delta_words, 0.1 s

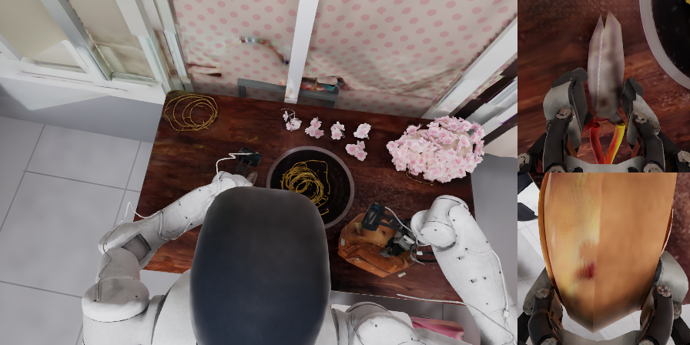R 387 1026 146, -19 98 -4, 53 14 84, 81. L -25 1158 346, 15 94 32, 91 -1 -41, 33. Camera 1225, 1 95 33, 100 -1 0

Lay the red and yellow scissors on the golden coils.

R right 0 close 38 L right 25 up 4 away 5 tipaway 1 cw 3 close 33
